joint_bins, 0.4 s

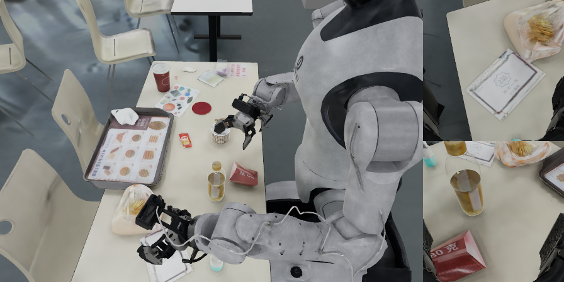R joints -112 -69 75 -126 -79 -30 21, 303 -21 168, 56 77 -30, 81 -59 -2, 120. L joints 87 -75 -112 -116 58 -26 -64, 459 354 215, 78 -20 -59, -26 -97 -1, 120. Camera 283 663 913, 7 -67 -74, -99 -11 0

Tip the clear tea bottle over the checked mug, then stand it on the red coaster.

138 125 106 146 108 124 107 255 128 128 128 128 128 128 128 255
